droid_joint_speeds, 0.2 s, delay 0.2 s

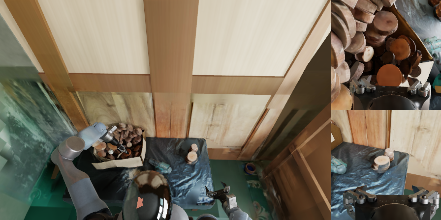R joints -110 77 73 137 17 -32 -40, 304 -331 179, 79 22 -57, 28 -96 3, 104. L joints 131 53 -56 -61 -94 26 57, 543 280 117, -5 -48 -88, -66 -64 38, 85. Camera -99 -56 1296, 68 3 -74, 4 -100 -1

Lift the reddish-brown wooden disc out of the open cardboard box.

[0.00, 0.00, 0.00, 0.00, 0.00, 0.00, 0.00, 0.00, -0.02, 0.14, 0.24, 0.00, -0.24, -0.14, -0.02, 0.19]
